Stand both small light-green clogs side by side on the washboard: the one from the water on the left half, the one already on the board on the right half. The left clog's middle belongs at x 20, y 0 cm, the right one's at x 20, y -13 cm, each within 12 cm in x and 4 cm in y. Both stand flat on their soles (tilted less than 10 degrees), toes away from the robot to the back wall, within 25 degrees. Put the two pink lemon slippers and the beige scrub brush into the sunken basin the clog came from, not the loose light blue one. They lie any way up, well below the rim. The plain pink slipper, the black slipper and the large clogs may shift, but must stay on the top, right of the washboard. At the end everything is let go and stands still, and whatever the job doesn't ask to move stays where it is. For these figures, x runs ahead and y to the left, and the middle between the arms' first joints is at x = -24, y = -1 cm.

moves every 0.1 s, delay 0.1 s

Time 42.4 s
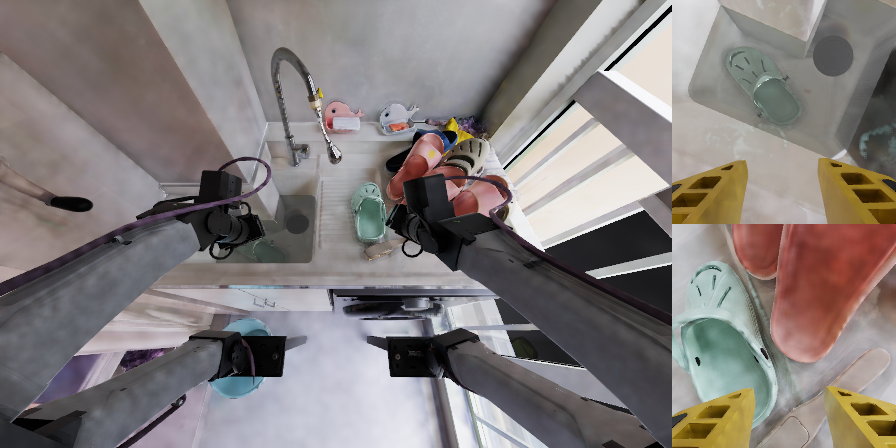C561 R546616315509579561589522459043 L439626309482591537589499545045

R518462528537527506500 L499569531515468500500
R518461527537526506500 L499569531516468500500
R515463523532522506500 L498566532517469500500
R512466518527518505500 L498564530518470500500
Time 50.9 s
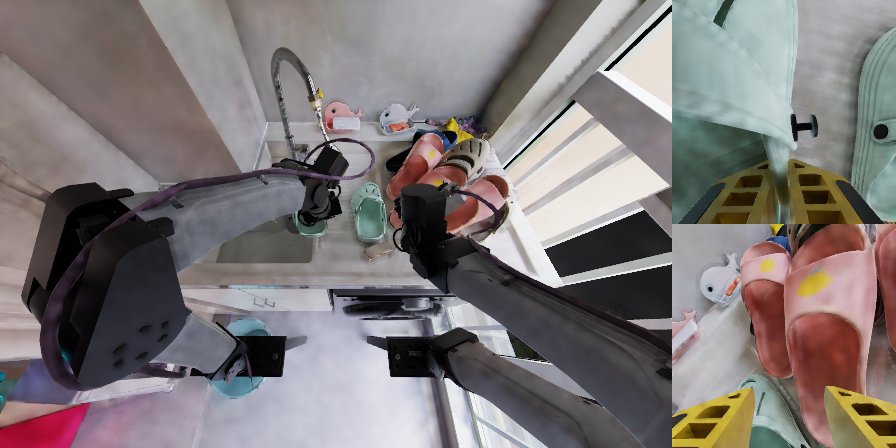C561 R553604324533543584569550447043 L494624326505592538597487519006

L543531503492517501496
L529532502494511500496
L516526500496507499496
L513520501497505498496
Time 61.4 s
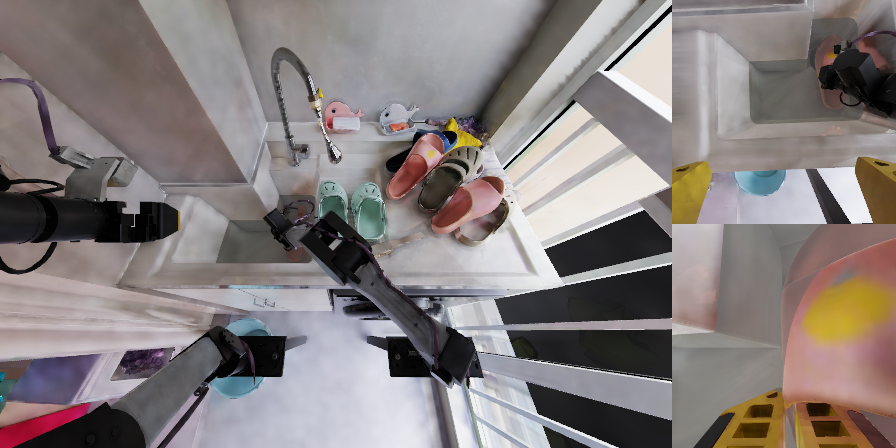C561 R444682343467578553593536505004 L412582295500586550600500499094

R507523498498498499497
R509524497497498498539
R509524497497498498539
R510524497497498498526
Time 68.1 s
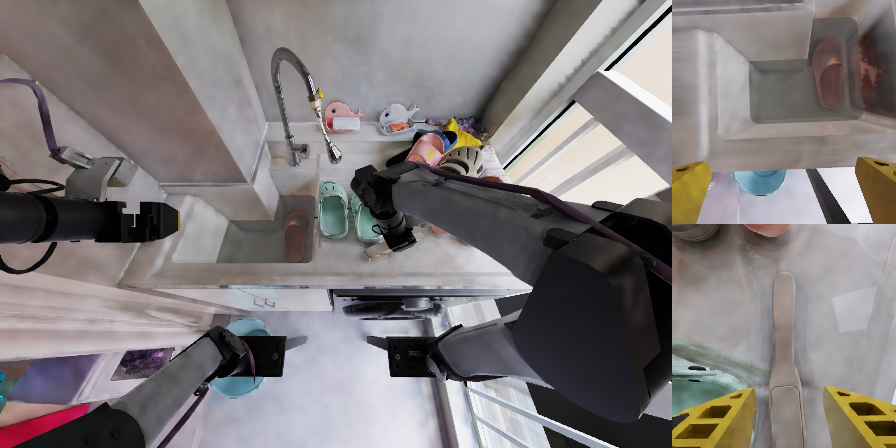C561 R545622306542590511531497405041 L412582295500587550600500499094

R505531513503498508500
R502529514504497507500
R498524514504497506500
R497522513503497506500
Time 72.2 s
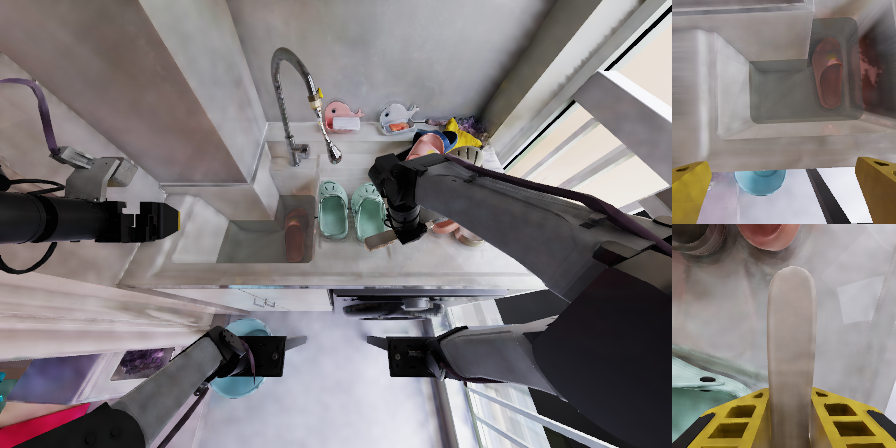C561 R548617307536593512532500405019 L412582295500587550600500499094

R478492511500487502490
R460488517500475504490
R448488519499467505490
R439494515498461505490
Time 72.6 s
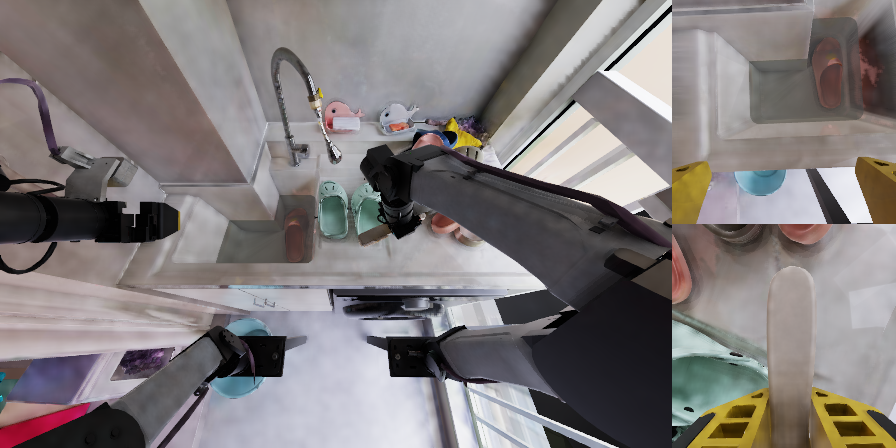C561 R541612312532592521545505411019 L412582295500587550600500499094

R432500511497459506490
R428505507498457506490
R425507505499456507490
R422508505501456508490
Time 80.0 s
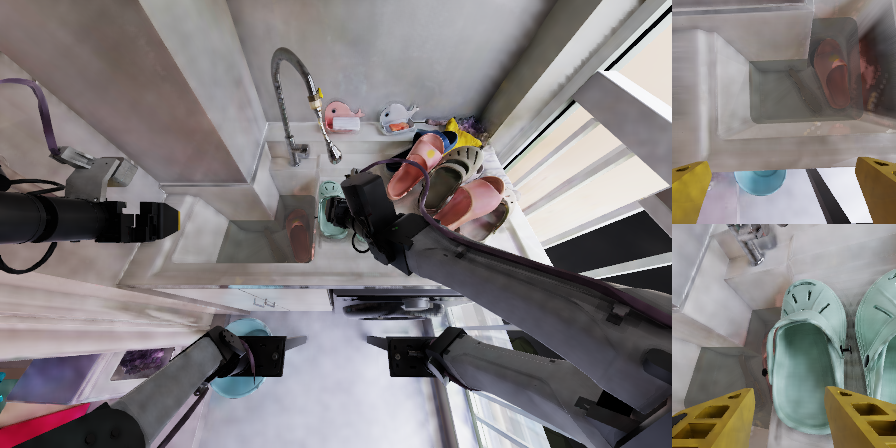C561 R505607322468562572593534511043 L412582295500587550600500499094

R572476541512527507500
R569476546514527506500
R566477550515528506500
R565482553514528505500
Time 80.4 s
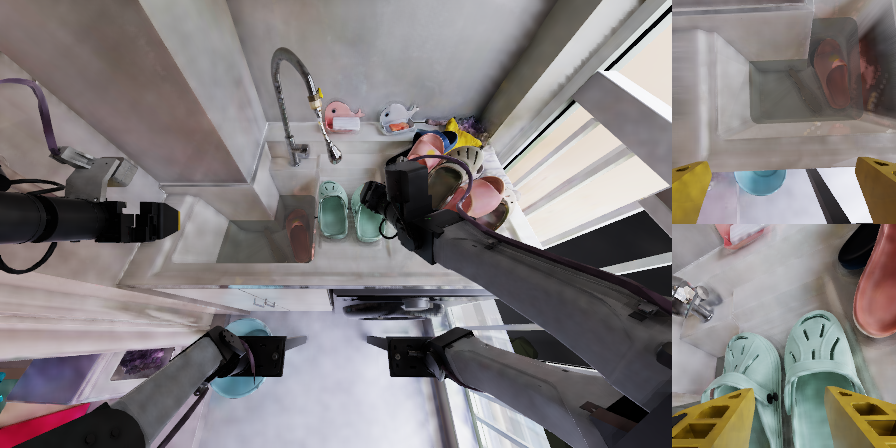C561 R529606333489557581592537487043 L412582295500587550600500499094

R562480554514527505500
R561471556516526505500
R549465549517522504500
R538466539516518504500
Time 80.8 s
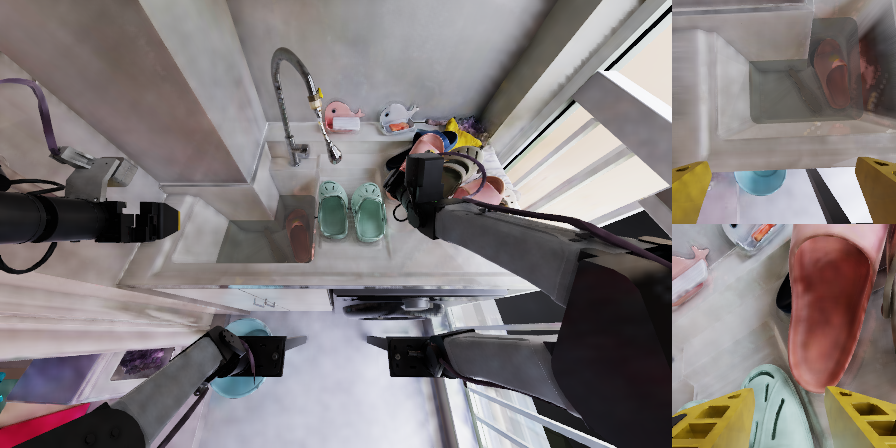C561 R549610347510555583585538465043 L412582295500587550600500499094

R521469525514511503500
R512472516511507502500
R507473511510505502500
R506474510509504502500
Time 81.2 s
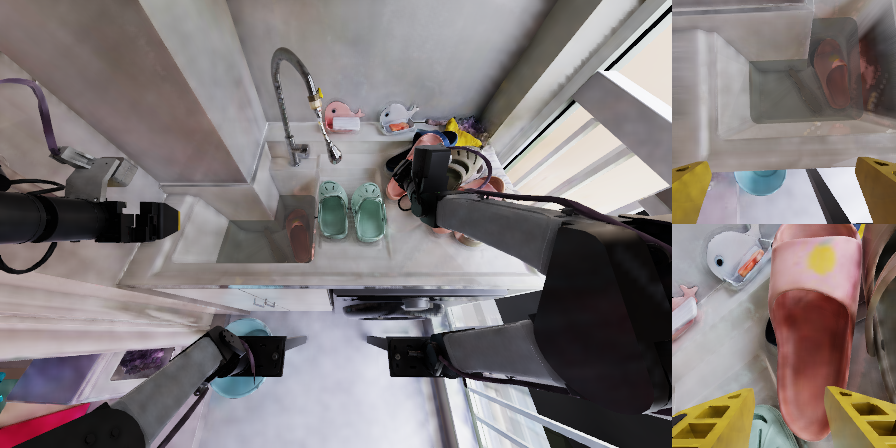C561 R555608352517551585581541459043 L412582295500587550600500499094

R505474510509504502500
R505474510509504501500
R505477509508503501500
R504484505506502501500
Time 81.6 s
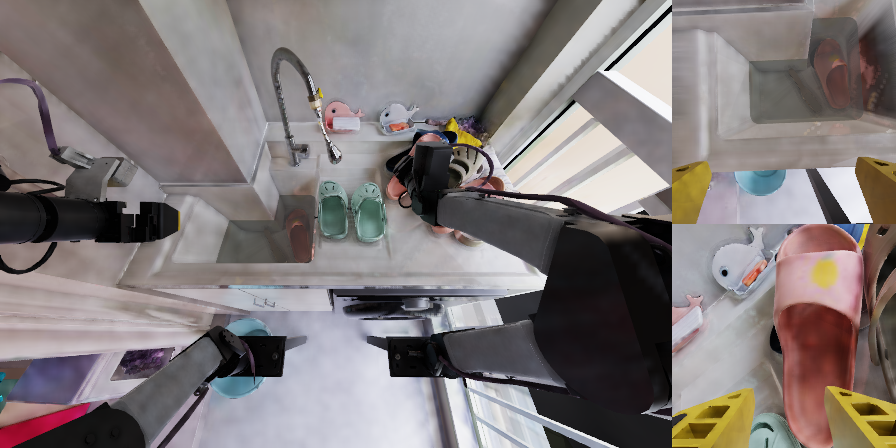C561 R556605354518547586580543459043 L412582295500587550600500499094

R502492501503501500500
R500496499
R499497499
R499498499
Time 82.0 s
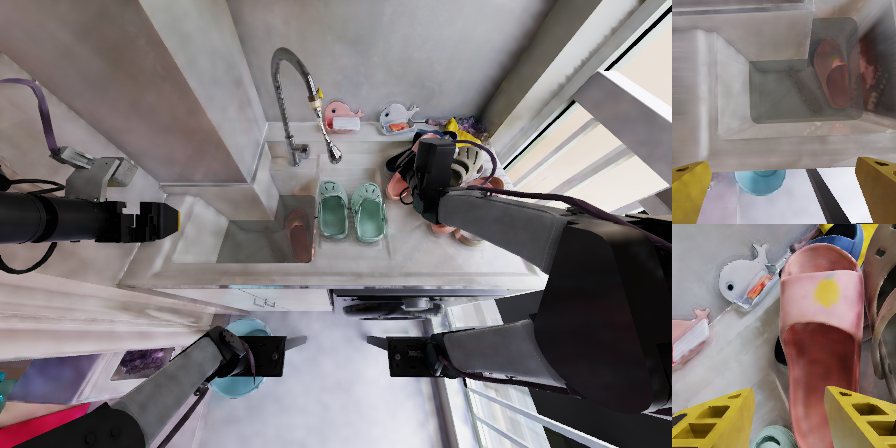C561 R557603355520544588579545459043 L412582295500587550600500499094

R498498499
R498498499
R498498499
R499498499
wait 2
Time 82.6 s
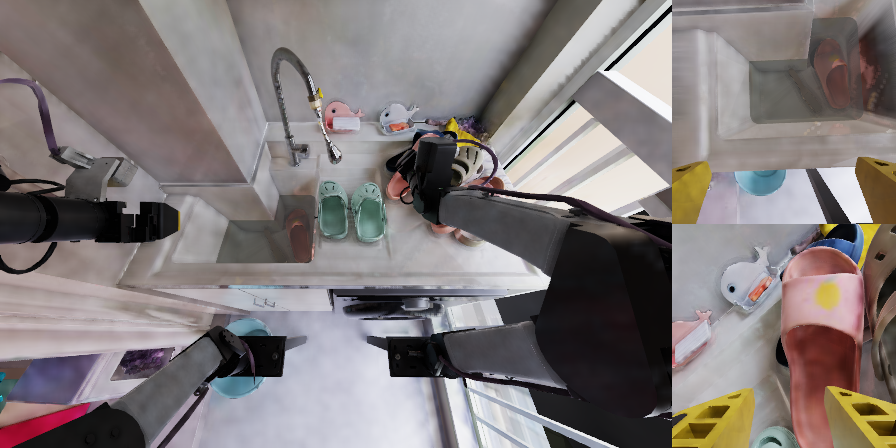C561 R557602355520543588579546460043 L412582295500587550600500499094

R499502499
R499502499
R500502499
R502506510498501500500
R504510521
R505514533498501499500
R507524539496502499500
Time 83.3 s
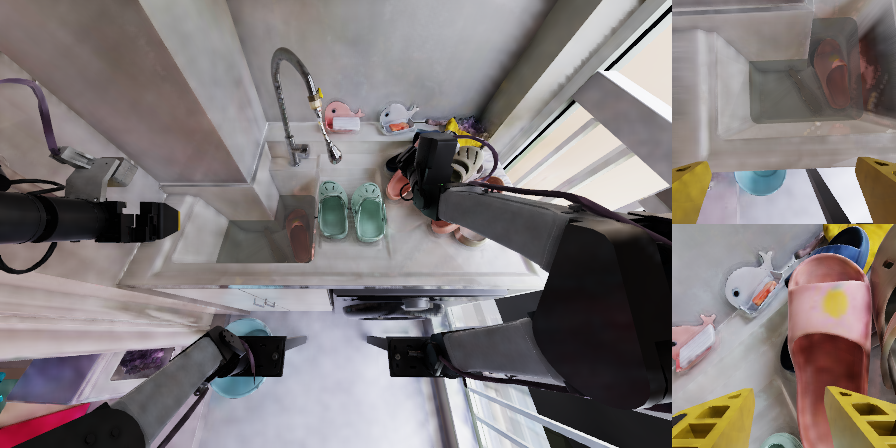C561 R557600358520542588579546460043 L412582295500587550600500499094

R509528536496501499500
R509526533497501499500
R508522526
R506519524
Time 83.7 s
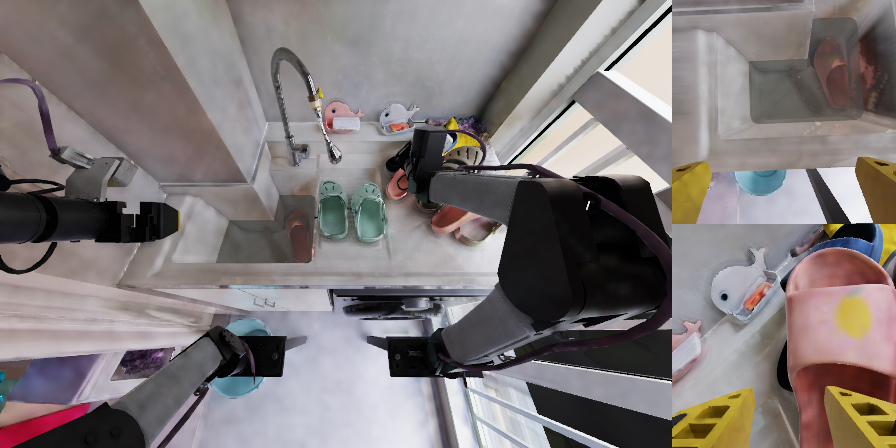C561 R560606369523544587578545457043 L412582295500587550600500499094

R504517520
R503516518
R503515514
R504512511
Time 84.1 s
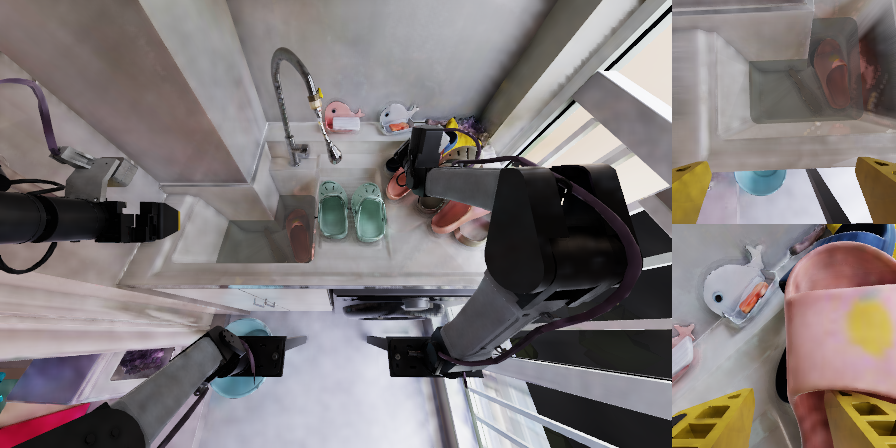C561 R560609373523545586578544456043 L412582295500587550600500499094

R504510509
R504509508
R504509507
R503509507
R504509507499499499460
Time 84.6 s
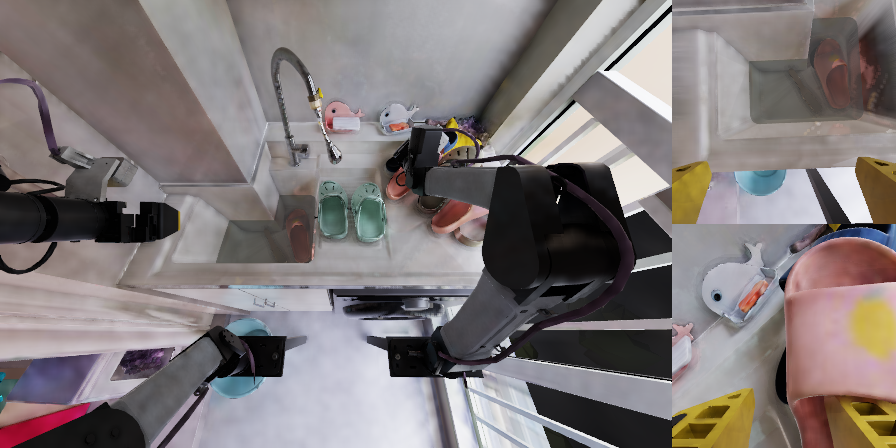C561 R560609374522545586578544456043 L412582295500587550600500499094

R503508506499499499460
R502503504500499499477
R504502501500501500492
R504501501500501500492
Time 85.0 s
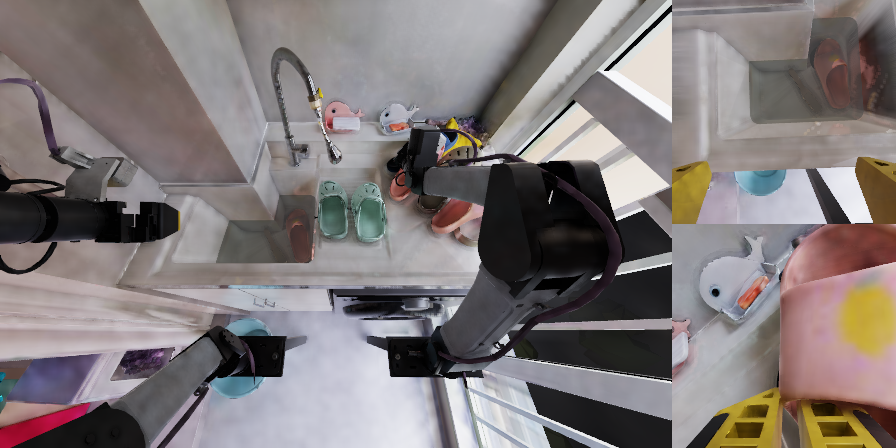C561 R560611375521546586579543458008 L412582295500587550600500499094

R504501501500501500492
R500492497
R497483493
R491466487
R485449480
R479435476
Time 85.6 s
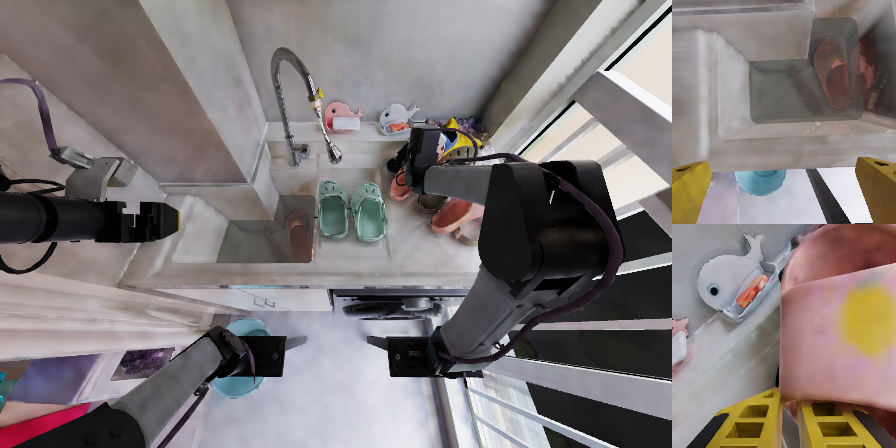C561 R560611375521548585579542456008 L412582295500587550600500499094

R476425476503501500493
R477434479504501500493
R480450480
R486473483
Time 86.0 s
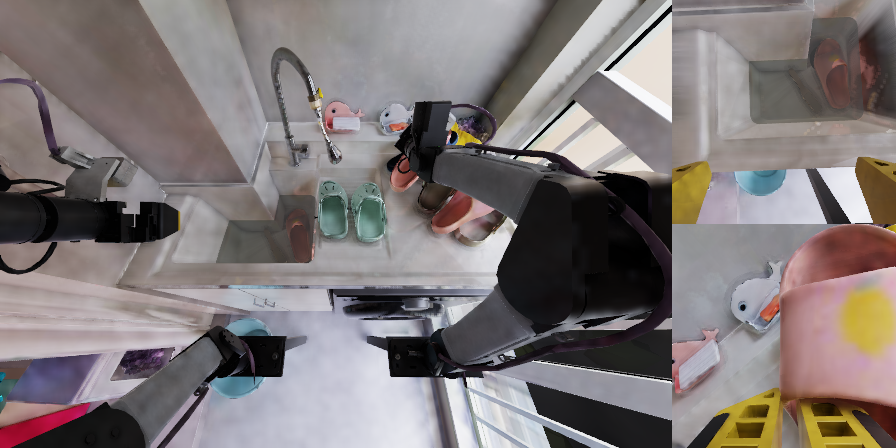C561 R556593371522545587579543457008 L412582295500587550600500499094

R490485485
R491486488
R490483490
R489480491503500501493
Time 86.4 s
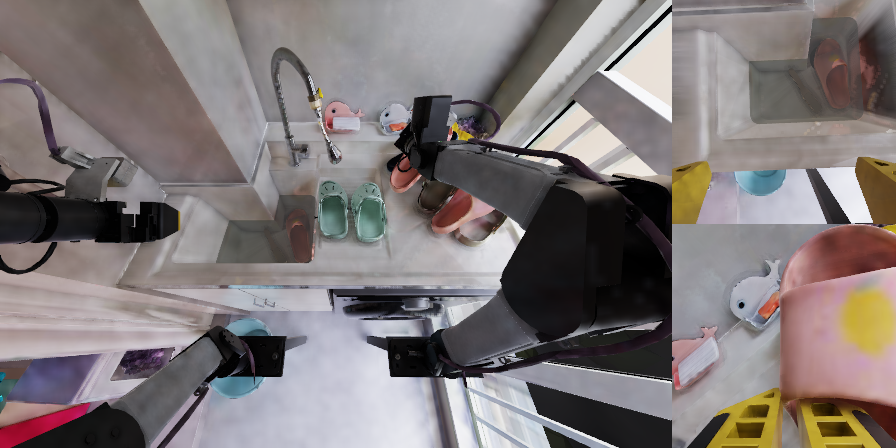C561 R556593370523548585579541455007 L412582295500587550600500499094

R489480492503500501493
R491480493503500501493
R495484495503500501493
R499491498
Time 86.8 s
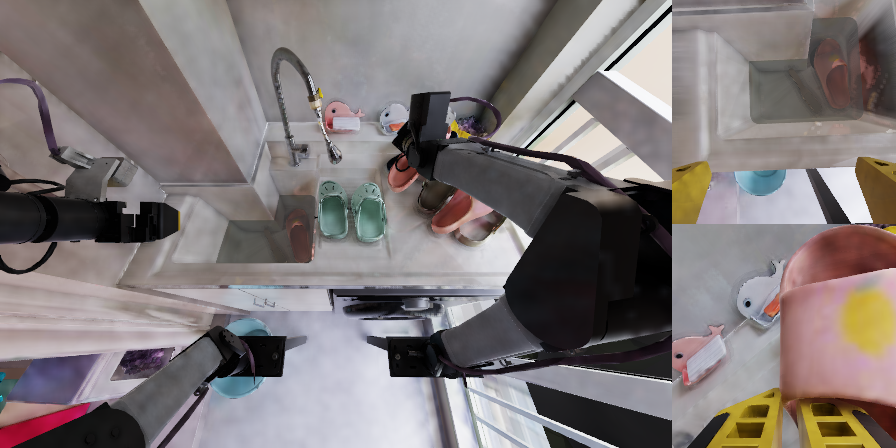C561 R553589368522547586579543456007 L412582295500587550600500499094

hold
R500503501
R500503501
R500502501
R499502501
R500502501
R500502501
R500503501
R500502501
R500503501
R491504489498495499493
R483506477497490499493
R469508456494482499493
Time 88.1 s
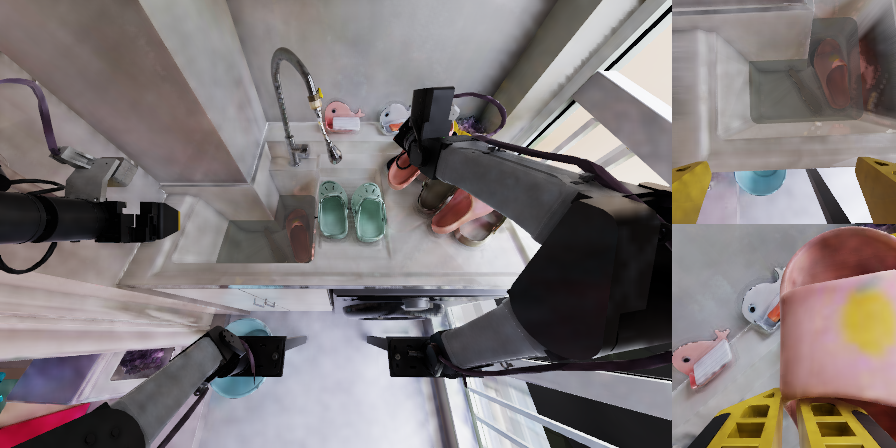C561 R553587367522546586579543456007 L412582295500587550600500499094

R457508439493475498493
R450506431492471498493
R447509429491469498493
R446514429489467497493
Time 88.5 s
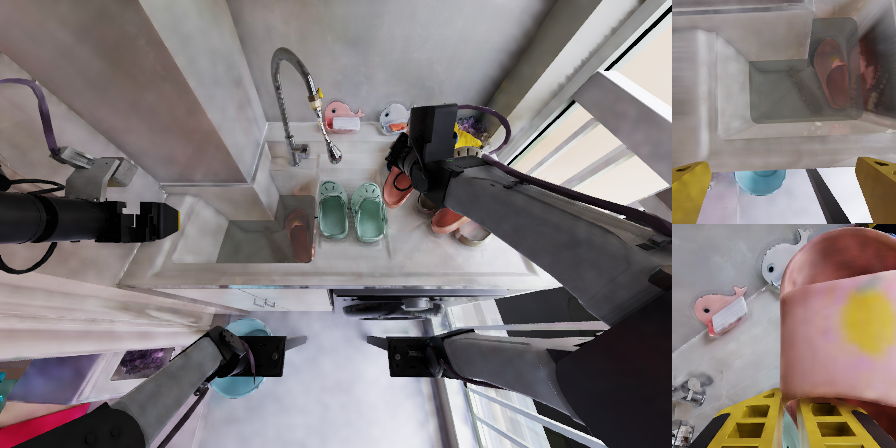C561 R541587350504550587587541472007 L412582295500587550600500499094

R446521428487466497493
R443524429486465496493
R440524431486464495493
R435523436486462495493
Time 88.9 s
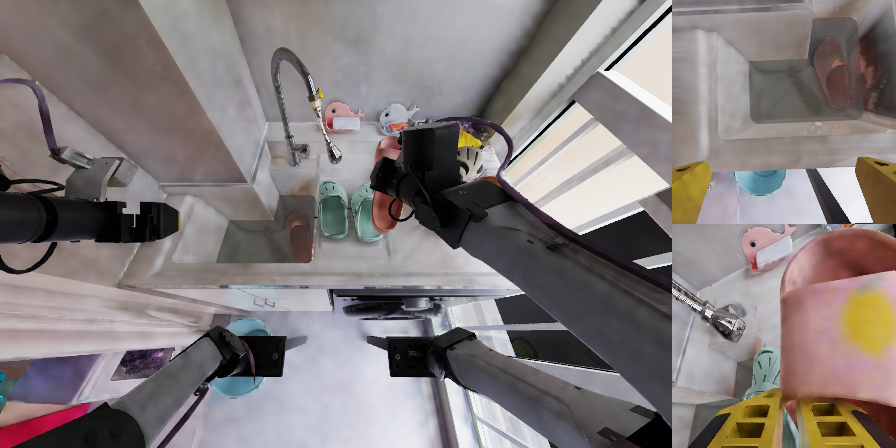C561 R524587330478556580592538498007 L412582295500587550600500499094

R433523439486460494493
R431522448487459494493
R427515456488459495493
R422513469490459496493
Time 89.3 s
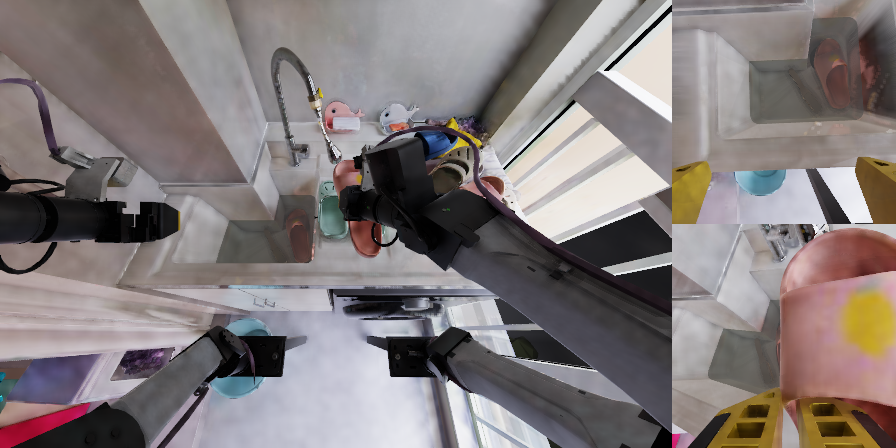C561 R502591314454566560589535529007 L412582295500587550600500499094

R419515475490459496493
R419521481490461495493
R420524485491463495493
R421527490491465496493
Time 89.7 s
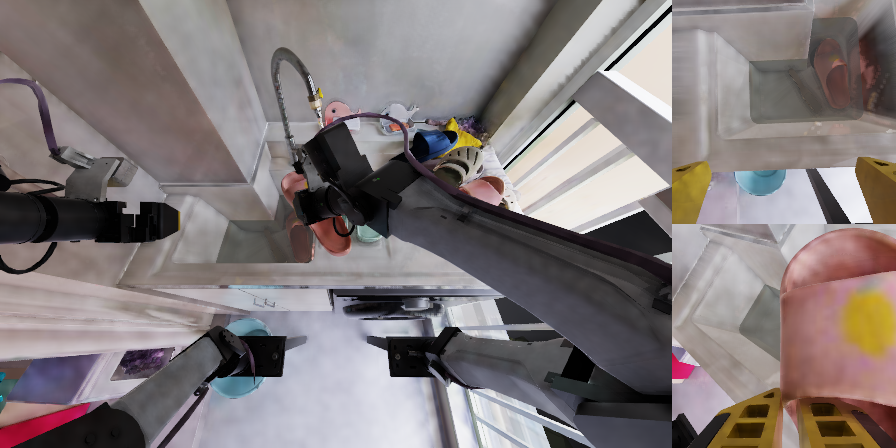C561 R476594310439572534574535558007 L412582295500587550600500499094

R424529493491466496493
R428535496491469496493
R432541496491470496493
R442554494491474496493
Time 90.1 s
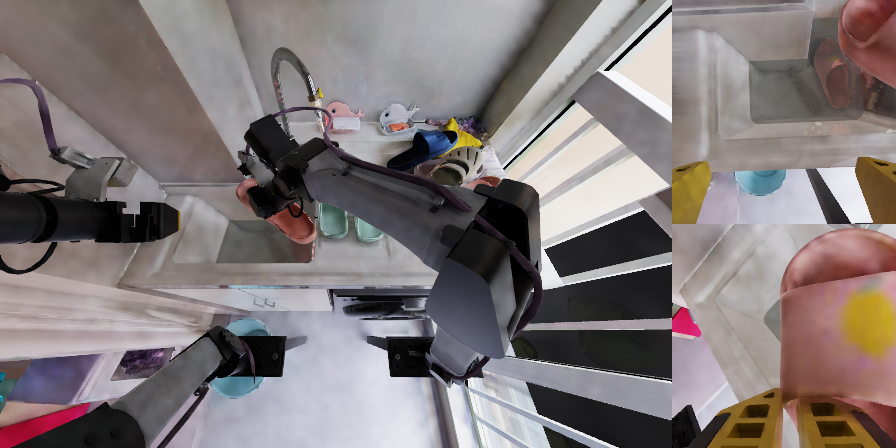C561 R449601315435575512555536575007 L412582295500587550600500499094

R449564493490476495493
R464577491490482495493
R474584492491487496493
R486590490492491496493
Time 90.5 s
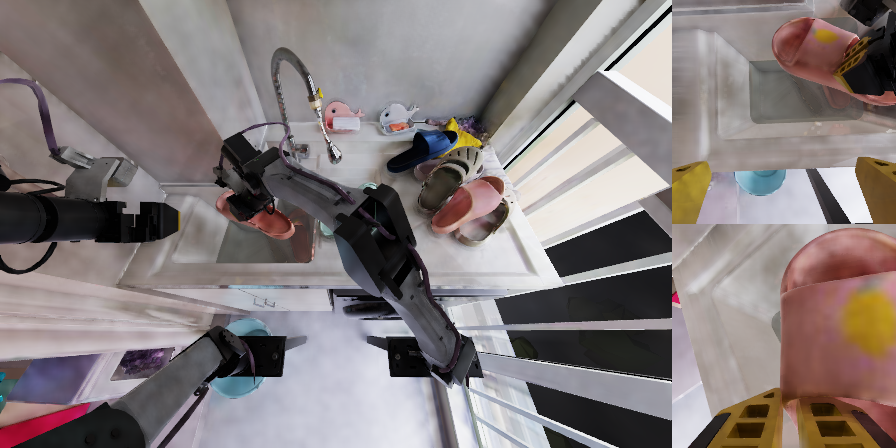C561 R432618318436577497541537583007 L412582295500587550600500499094

R486587495494494499493
R485585498496495502493
R486584498497495503493
R490584496498495504493
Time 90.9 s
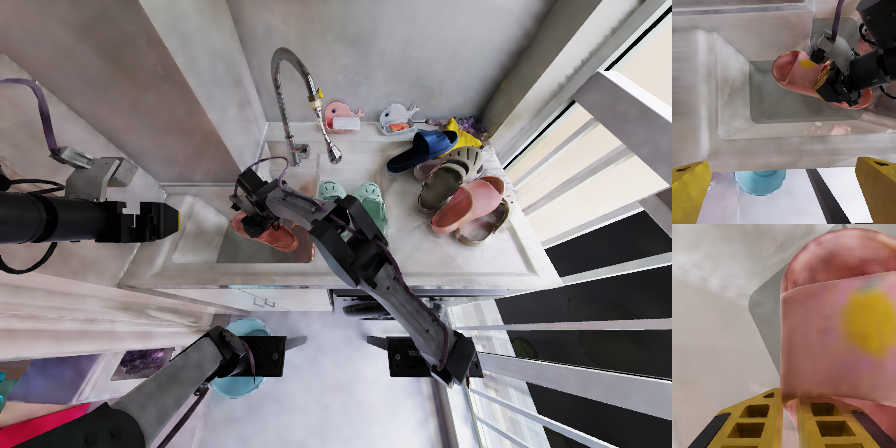C561 R429646319440580493541539583007 L412582295500587550600500499094

R493583495498496504493
R495570494498496504493
R496560493497496504493
R496541492497496503493
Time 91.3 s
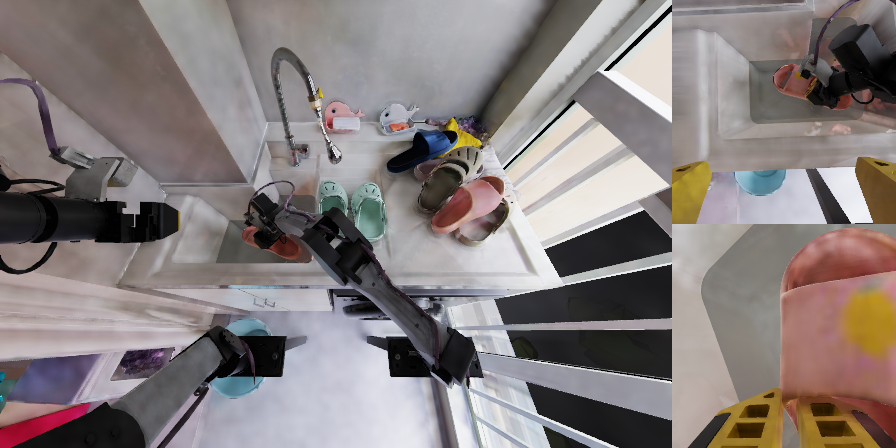C561 R428670320440580492541538583007 L412582295500587550600500499094

R496526493497496504493
R497514492497496504493
R498511491497496503493
R500512490497496502493
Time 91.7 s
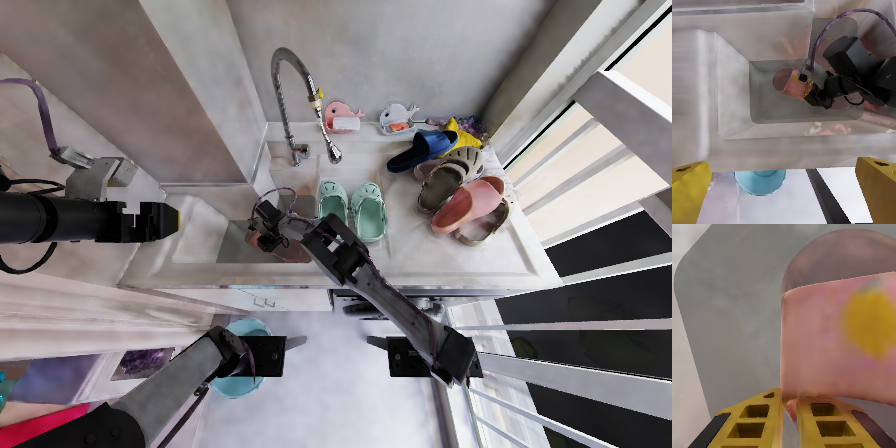C561 R427677321439579493540538583007 L412582295500587550600500499094

R502514488496496501493
R503515488495496500535
R504515487495496500535
R504516487494496500525
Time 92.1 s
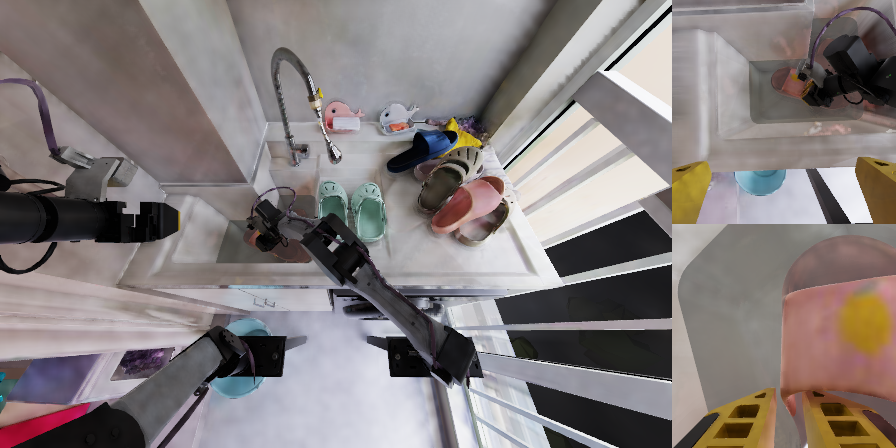C561 R426675321437578494539538584028 L412582295500587550600500499094

R507519486494497498500
R508519488494498497500
R507513491496499497500
R504505495498500498500
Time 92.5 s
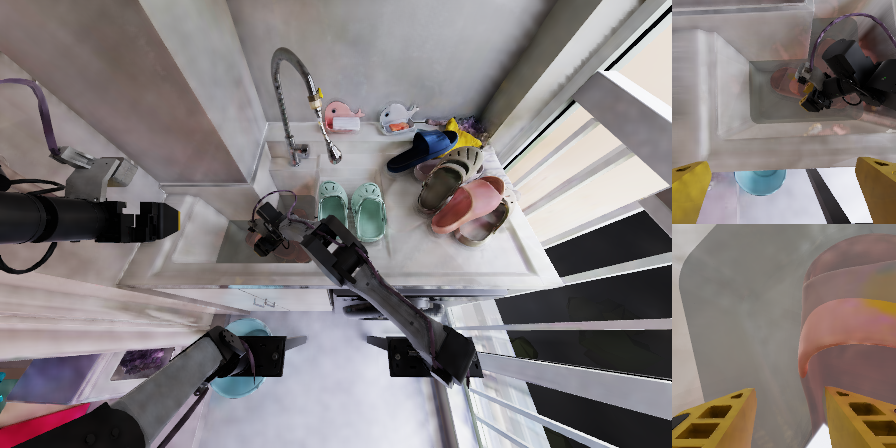C561 R427679319437577490536541584041 L412582295500587550600500499094

R502499498
R502499499
R502499499
R501498500
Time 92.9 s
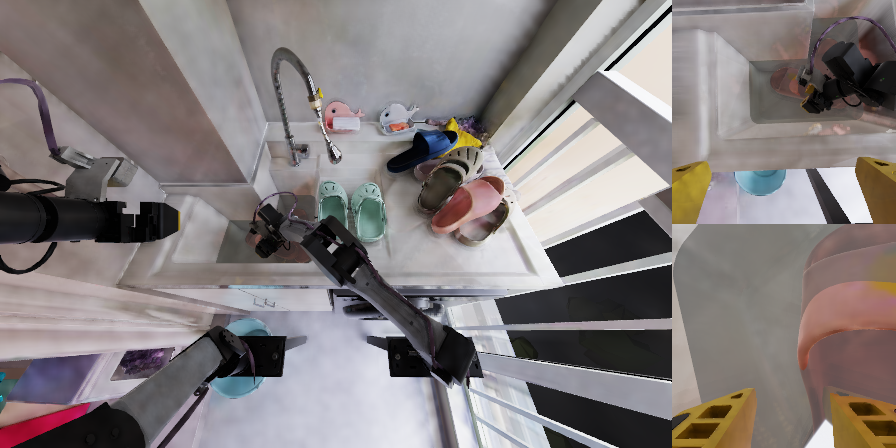C561 R427681318438577488536542583041 L412582295500587550600500499094

R500496501
R499495501
R498494502
R497493503
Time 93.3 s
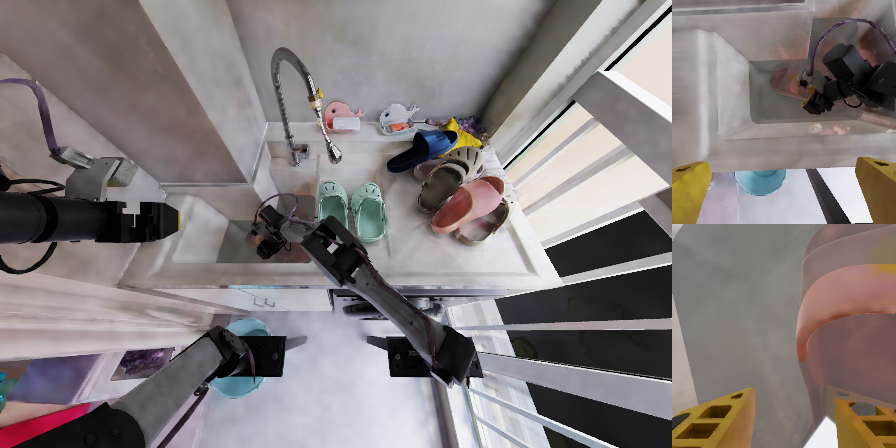C561 R428682317439578488537542583041 L412582295500587550600500499094

R496491503
R496492503
R496492503
R496492503
R497492503
R497493503
R498494503
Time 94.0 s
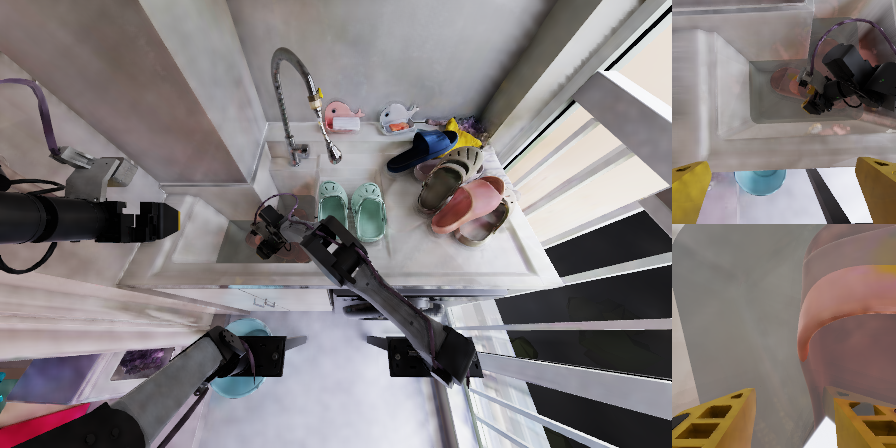C561 R428681317438578488537542583041 L412582295500587550600500499094

R499498502
hold
R501502501
R500502501
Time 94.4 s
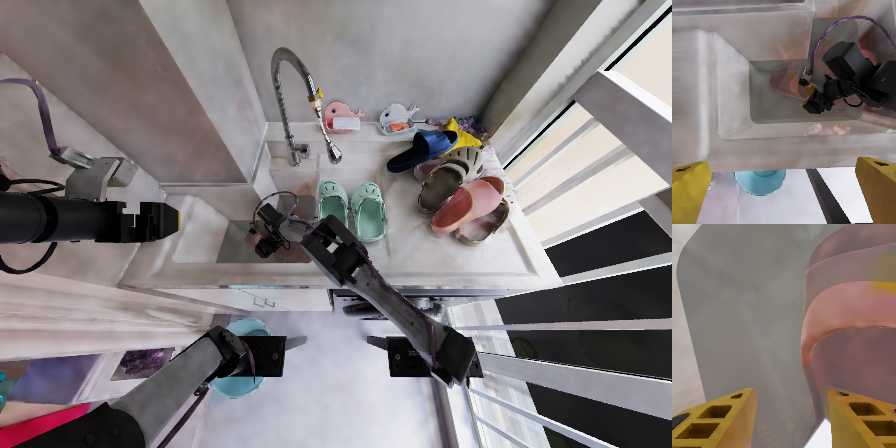C561 R427680318438578489536541583041 L412582295500587550600500499094

R510491502
R519479503
R528458503501502499500
R528438507504504500500
R526423510507507500500
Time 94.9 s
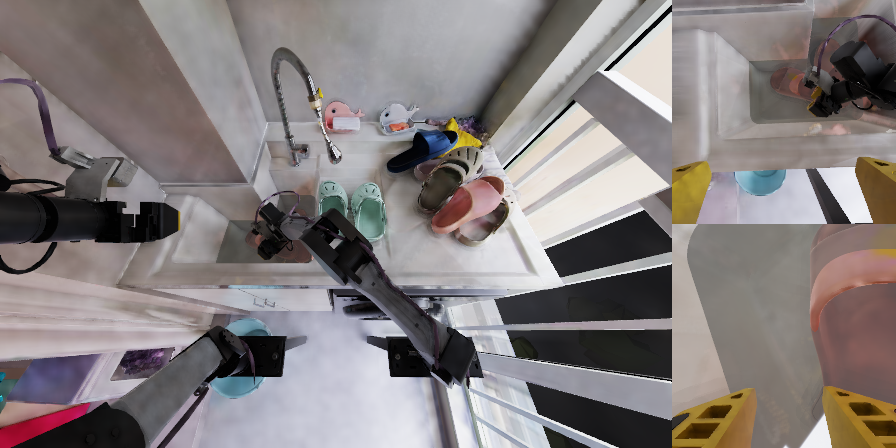C561 R433674315441580487539542582041 L412582295500587550600500499094

R524417509509510499500
R525421504508512496500
R530429499506514494500
R540439496504517491500
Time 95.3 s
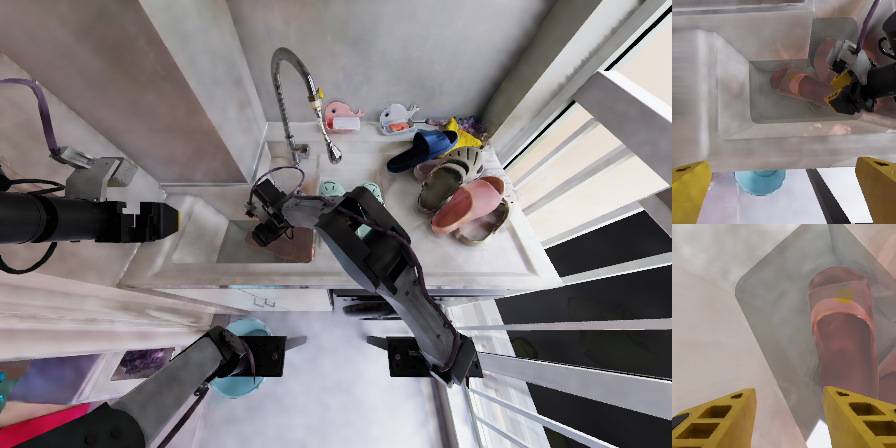C561 R439643317439579501545534583041 L412582295500587550600500499094

R549446492502519489500
R559453491502521488540
R565457491502523488540
R574466492502526488534
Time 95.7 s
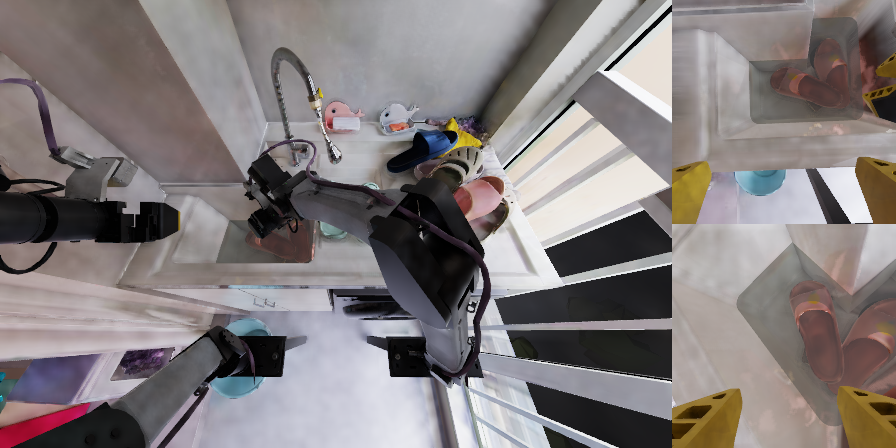C561 R451619315444581516560526576069 L412582295500587550600500499094

R579473494502528488514
R586481496502530488508
R590485499502532488500
R591486499502532488500
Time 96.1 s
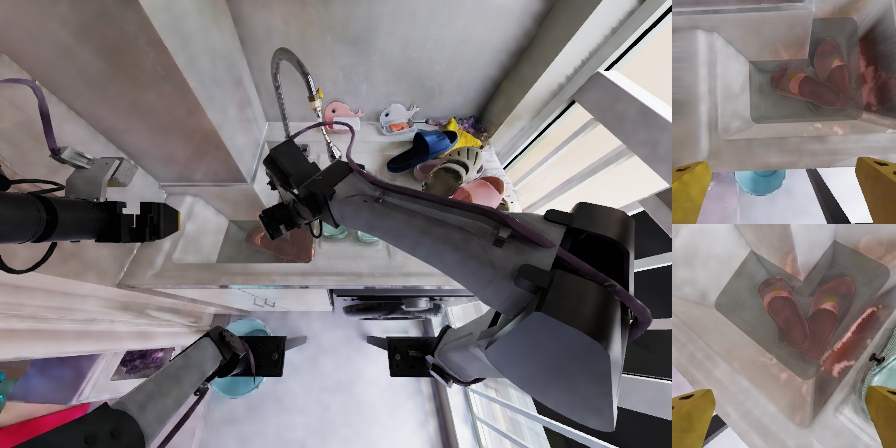C561 R473605310456583533578518560093 L412582295500587550600500499094

R590486498502532489500
R590486497502531489500
R590487495502531489500
R588488495501530488500
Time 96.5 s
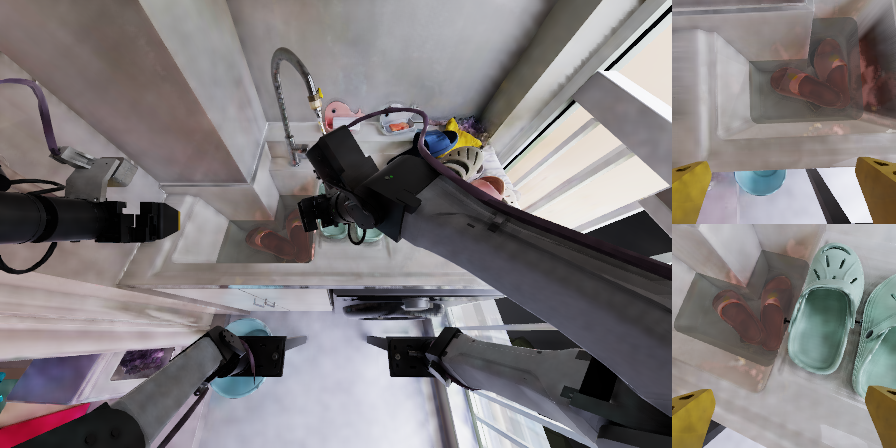C561 R498594309472583549593511535093 L412582295500587550600500499094

R585489493500529488500
R570495494499524489500
R556500494498519490500
R535507496497512492500
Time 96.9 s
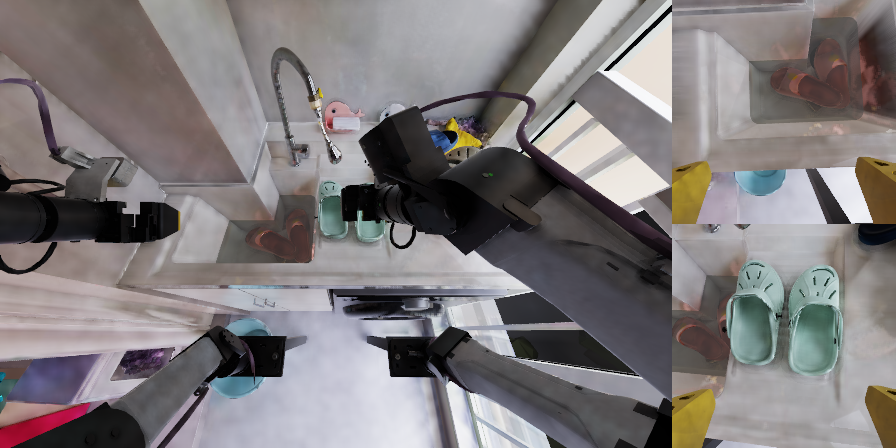C561 R520586308490581558599505509093 L412582295500587550600500499094

R521512498496507493500
R512513499496505494500
R509512500496504495500
R508512501496503496500
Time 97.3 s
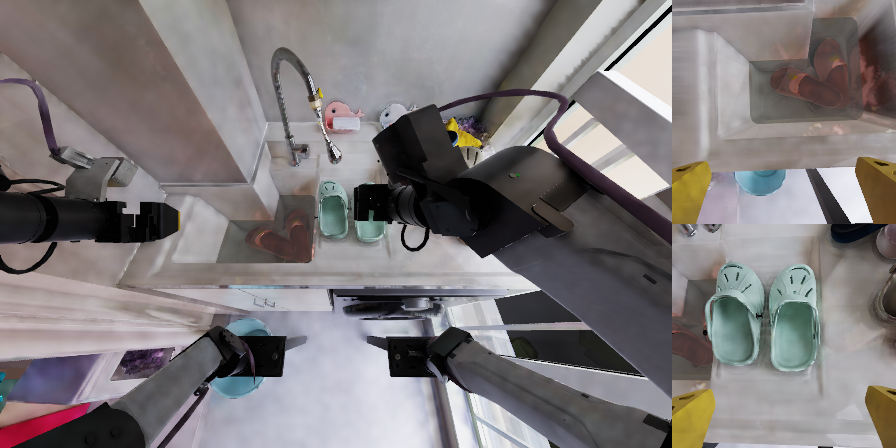C561 R525585307496581558600502504093 L412582295500587550600500499094

R507511501497503496500
R506511502497502496500
R504510501497502497500
R502506501
